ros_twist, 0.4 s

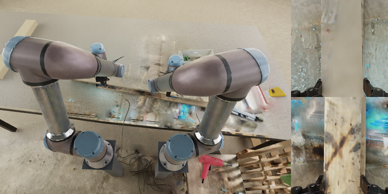R 442 -202 44, 1 0 -100, -99 17 -1, 73. L 516 241 41, 0 0 -100, -99 17 0, 78. Camera -189 -41 976, 53 0 -85, 3 -100 2

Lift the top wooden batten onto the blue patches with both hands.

right_twist: {linear: {x: -0.008, y: 0.001, z: -0.004}, angular: {x: 0.00, y: 0.00, z: 0.00}}
right_gripper: {position: 0.032}
left_twist: {linear: {x: -0.008, y: 0.001, z: -0.004}, angular: {x: 0.00, y: 0.00, z: 0.00}}
left_gripper: {position: 0.037}
